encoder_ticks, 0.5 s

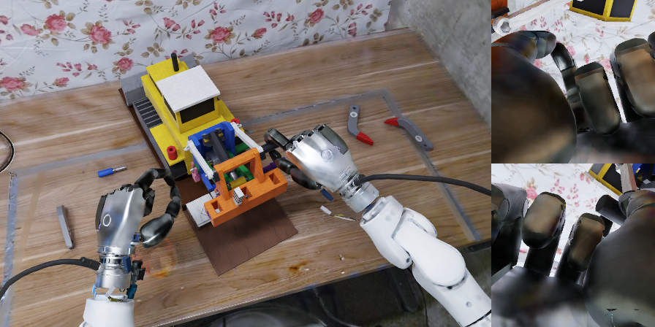R joints -79 -24 -4 -124 -82 10 -17, 505 -90 251, 63 65 -42, -48 -10 -87, 13, tips 54 -142 239, 54 -166 239, 48 -134 149, 70 -130 139, 78 -143 115. L joints 79 31 9 -114 34 -17 20, 477 98 252, 53 -81 -25, 80 37 48, 0, tips -18 152 230, -21 158 230, -7 147 143, 14 148 139, 24 161 123. Camera 64 92 893, 54 -16 -83, -29 -96 0
1150,1779,2008,641,1112,2157,1850,13,54,-142,239,54,-166,239,48,-134,149,70,-130,139,78,-143,115,2948,2399,2147,752,2436,1853,2274,0,-18,152,230,-21,158,230,-7,147,143,14,148,139,24,161,123

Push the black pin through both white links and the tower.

1150,1779,2008,641,1112,2157,1850,0,54,-142,239,54,-166,239,48,-134,149,70,-130,139,78,-143,115,2924,2328,2215,774,2453,1898,2291,0,-18,152,230,-21,158,230,-7,148,143,14,148,139,24,161,123
